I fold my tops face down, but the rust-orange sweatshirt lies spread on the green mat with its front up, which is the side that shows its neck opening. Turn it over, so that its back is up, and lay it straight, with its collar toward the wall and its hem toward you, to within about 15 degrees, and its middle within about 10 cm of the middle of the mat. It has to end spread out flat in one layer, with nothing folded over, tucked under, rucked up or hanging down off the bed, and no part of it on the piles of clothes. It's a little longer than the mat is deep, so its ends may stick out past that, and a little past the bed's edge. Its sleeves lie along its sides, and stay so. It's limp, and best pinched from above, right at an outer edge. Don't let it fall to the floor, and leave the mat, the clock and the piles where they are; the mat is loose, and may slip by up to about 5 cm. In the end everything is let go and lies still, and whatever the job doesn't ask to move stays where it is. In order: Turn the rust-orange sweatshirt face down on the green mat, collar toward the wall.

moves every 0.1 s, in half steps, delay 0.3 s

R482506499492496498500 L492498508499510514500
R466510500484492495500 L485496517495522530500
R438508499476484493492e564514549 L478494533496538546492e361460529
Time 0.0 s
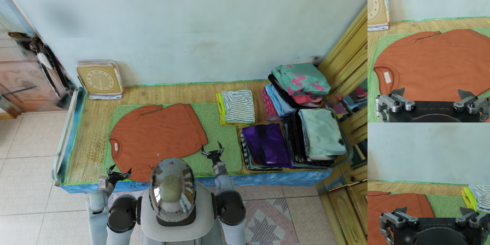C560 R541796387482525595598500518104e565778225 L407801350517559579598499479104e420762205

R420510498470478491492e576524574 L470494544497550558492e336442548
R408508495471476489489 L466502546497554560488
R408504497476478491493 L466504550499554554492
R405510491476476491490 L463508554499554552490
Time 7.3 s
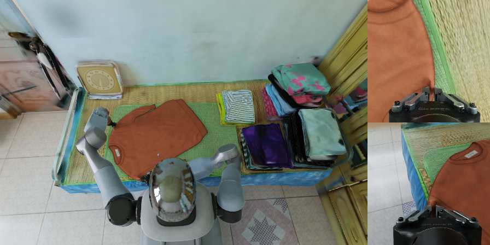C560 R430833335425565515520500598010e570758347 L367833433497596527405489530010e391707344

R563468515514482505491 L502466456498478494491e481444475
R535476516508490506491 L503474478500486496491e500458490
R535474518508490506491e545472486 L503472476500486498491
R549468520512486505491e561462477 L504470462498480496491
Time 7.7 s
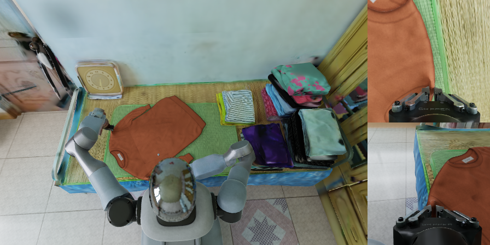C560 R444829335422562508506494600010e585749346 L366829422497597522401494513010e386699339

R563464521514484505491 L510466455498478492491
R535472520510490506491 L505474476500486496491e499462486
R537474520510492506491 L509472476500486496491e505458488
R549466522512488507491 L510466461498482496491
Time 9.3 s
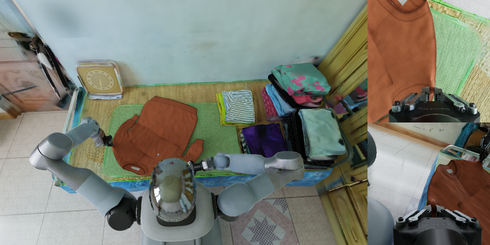C560 R491806340412547495479471593010e625719314 L383806382512599509413515453010e379666314

R549428526507504514491 L531426470495470480491
R545426522507506514491 L529424475497470480491
R543424520505508512491 L527424477497470480491e495472432
R539420516503508512491 L523422479495470480490e486480425
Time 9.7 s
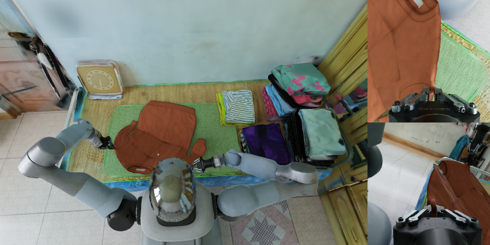C560 R502794342408538496483468593010e630714298 L391792372527596507429524434010e380657304

R537418514505508512491 L527418483497470478490
R537418512505508512491 L525416485499470480490
R535416510503508512491 L525418483499470478490e492490416
R534416508502510510491 L523416481499470478490e492494412
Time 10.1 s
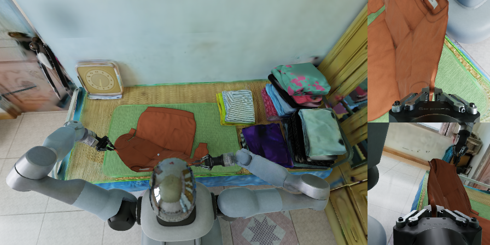C560 R511780343405531501491468594010e633711283 L398778366540591508449530419010e380652291

R534414506504510510491 L523414483499470476490
R532414504504510510491 L523410481501472476490
R532414502504510508491e486480429 L521410477503472478490e497506396
R532410500506510508491e482480427 L521410473505472476490e486526377
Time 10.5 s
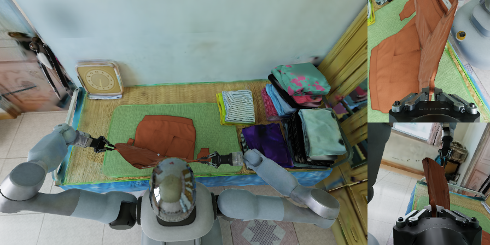C560 R519764343403522508501470595010e632708267 L405762361553583515474533409011e380650275

R530412497506510508491 L527404477509474472491
R528412495508512508491 L523404473509476472491
R528408493508512508491 L519406469509476474491e514532383
R526406491510510508491 L518404467513476471491e508554371
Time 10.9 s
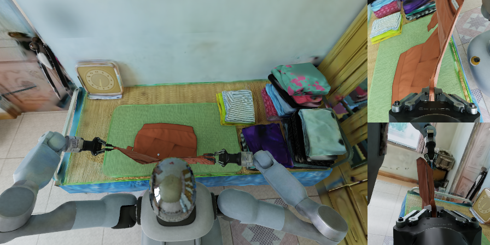C560 R525747342402515516511471595010e629705251 L411745354564572527498536407010e381651256

R526406491512510507491 L525398469516478467491
R523406487512510507491 L522402463517482469491
R523406487512510507491 L520404461517484471491e529564390
R523406485512510507491 L520404461519486469491e521586391
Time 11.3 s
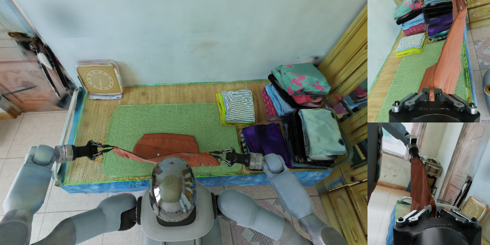C560 R531729340403508524521469593010e622705236 L416726347572555542521540411010e386657234

R523408483514510507491e459496446 L522398461522488467491
R521410483516512507491e457496448 L518404459523490469491
R521414483516512505491 L518408457523492469491e530584424
R521414481518510505491 L518410457525494469491e521600429
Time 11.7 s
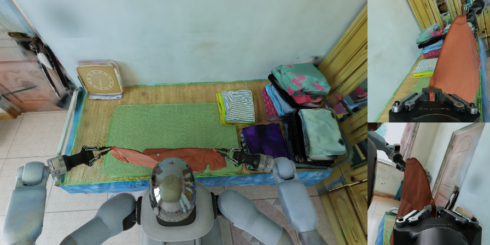C560 R536710337405499532530466589010e614706224 L420707339578532554539543418010e392668215

R519414481520510507491 L520408457528498469491
R519418481520512507491 L518414459527500469491
R519420479520512507491 L518416459527502469491
R511452487514508503491 L509450476517500483491e505566476
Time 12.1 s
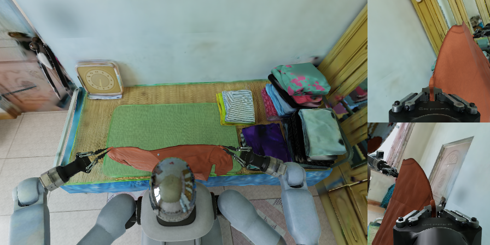C560 R541693333408489539540460583010e606707215 L425690330580506560551545427010e398682203

R502484496506502498491 L500482492506498496491e497546488
R500494498e500494500 L494490498
R500494500 L494492500
R502494500 L494492500
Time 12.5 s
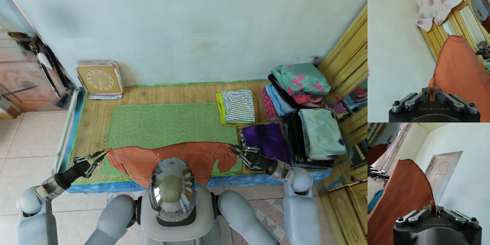C560 R543684331411483542545456578010e602710210 L427681325580489559556545431010e401691198

R502494500 L494492500
L496494500
L496494500
L498496500
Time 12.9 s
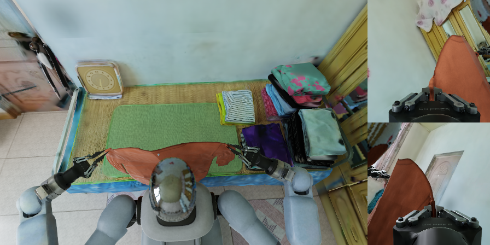C560 R543683330411483542545455577010e602710211 L427680325580489559557546431010e401693197

hold
hold
hold
hold
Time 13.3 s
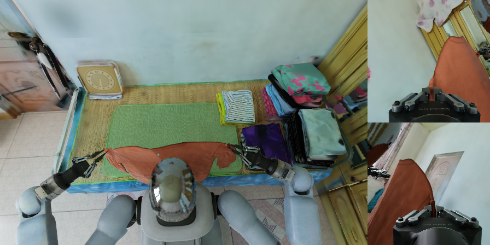C560 R543683330411483542545455577010e602710210 L427680325580488559557546432010e401693197

hold
R500528508500506498506 L498526508500500500506
R501554516500510494500 L497554514498502500500
R498580538494512492500 L498582536492502498500e451524522
R497594556490514491500 L497598556490502496500e434530535
R494580580488510495500 L498576574490502494500
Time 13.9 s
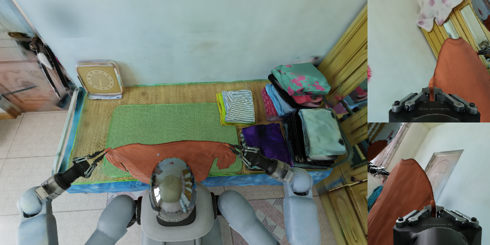C560 R543688332412485546547453575010e602709211 L426685326580489559557546432010e397694199

R491560599488504499500 L496562588486500497500
R489544611490502498500 L495546598486498499500
R492538615490502498500 L497540600486498499500e422510580
R492534615490502500500 L497536600486498499500e428514584
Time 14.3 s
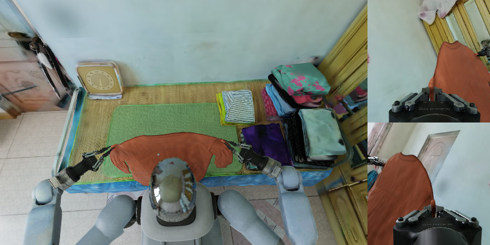C560 R543704349415493553550455574010e610706220 L425700342579491560558539429010e384697209

R494534614490504500500 L497534602486496501500
R495542612488504499500 L497544604486496501500
R495548610488506497500 L497550604486496501500
R497554610486508497500 L497558606484494503500
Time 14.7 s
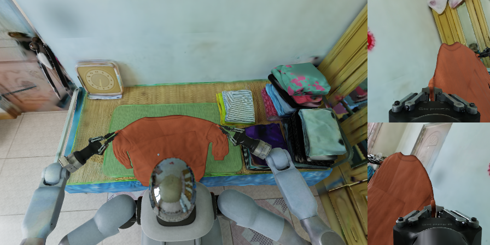C560 R541712373417498555551460576010e626705244 L423708363577497564562530427010e369698226

R497556606486508497500 L497560604486494505500
R499562604486510495500 L497564602486494505500
R499566602486512493500 L495568602484492505500
R501570600486512493500 L495570600484490505500
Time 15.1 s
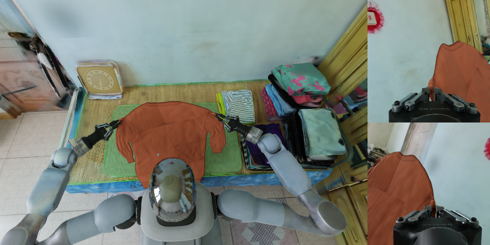C560 R539722395419505559554466577010e632708267 L422719386573505568565523428010e359703245

R501572600486512493500 L493570598486488507500
R503576600488512493500 L493574596488490507500
R503578596490512492500 L493578596488490507500
R505584594490512492500e482540577 L491586595488488507500
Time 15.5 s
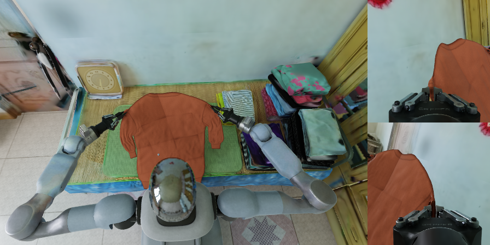C560 R538736416425515564558471576010e632712286 L421733407568515572570517431010e355710264

R504588592490512491500e478548575 L490588591488490507500
R506590588490512492500 L488590587490490506500e514562577
R506592586492512492500 L486594587490490506500e520568573
R508596586494512490500 L486598581492490506500
